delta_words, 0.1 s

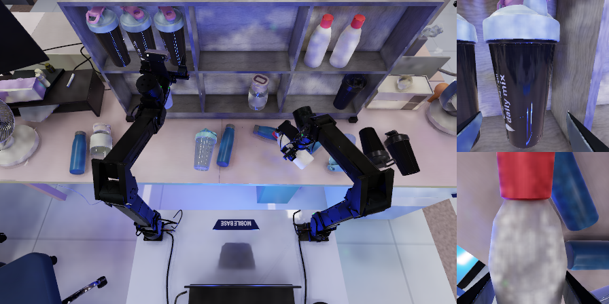R 253 839 457, -6 98 19, 74 -9 67, 63. L -202 573 677, 18 -14 97, 98 0 -18, 86. Camera 952, 0 88 47, 100 1 0

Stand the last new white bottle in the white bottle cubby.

R right 20 up 30 away 17 tipaway 8 cw 3 tipleft 3 close 41 L right 7 down 23 near 21 tipnear 8 ccw 1 tipleft 1 open 1
